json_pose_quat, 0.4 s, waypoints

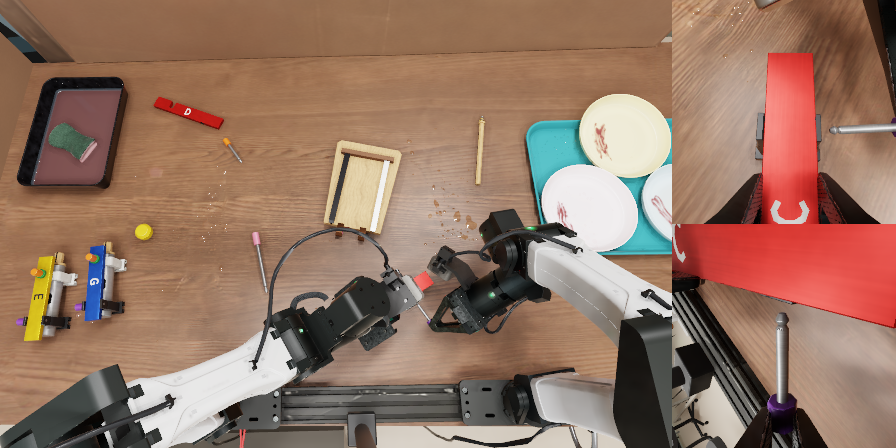R 127 -120 68, -35 61 -71, 38 -60 -70, 12. L 167 -42 83, 35 -62 -71, -87 -49 0, 26. Camera 63 38 795, 33 2 -95, -2 -100 -3
{"right": {"position": [0.127, -0.120, 0.068], "rotation": [0.370, -0.890, -0.250, 0.092], "gripper": 0.012}, "left": {"position": [0.167, -0.042, 0.083], "rotation": [0.193, 0.799, -0.464, 0.330], "gripper": 0.026}}

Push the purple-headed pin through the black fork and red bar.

{"right": {"position": [0.122, -0.120, 0.066], "rotation": [0.379, -0.894, -0.226, 0.081], "gripper": 0.000}, "left": {"position": [0.169, -0.042, 0.083], "rotation": [0.195, 0.797, -0.468, 0.329], "gripper": 0.000}}
